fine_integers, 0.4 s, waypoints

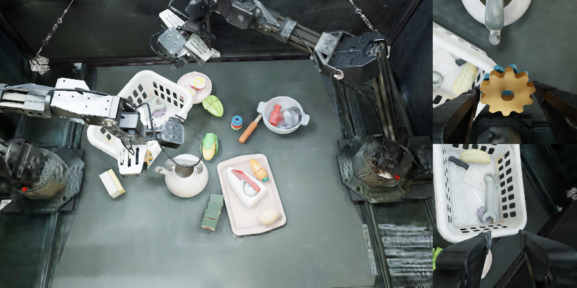R 238 101 220, -10 61 -79, 57 68 45, 33. L -15 162 176, 2 -1 -100, -100 -4 -2, 53. Camera -317 -25 862, 44 0 -90, -3 -100 -2
23758,10137,22023,-7768,-26140,-8428,3286,-1489,16247,17588,-22593,21731,-363,5296

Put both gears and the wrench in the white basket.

28199,1153,29119,-7808,-26114,-8173,3336,10231,20643,12573,-19518,23873,154,3774
